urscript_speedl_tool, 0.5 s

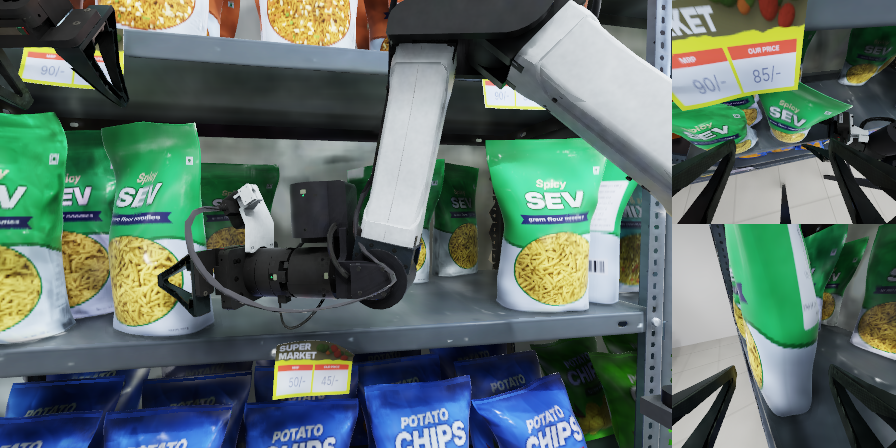R -177 74 404, -94 5 34, 34 -1 94, 98. L -265 -121 310, 2 54 84, 100 0 -2, 97. Camera 156, 0 3 100, 100 0 0

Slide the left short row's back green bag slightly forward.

speedl(in_tool([0.018, 0.146, -0.028, -0.04, 0.08, 0.01]), a=5) # right
rq_move(0) # right
speedl(in_tool([0.000, 0.000, 0.000, 0.00, 0.00, 0.00]), a=5) # left
rq_move(0) # left
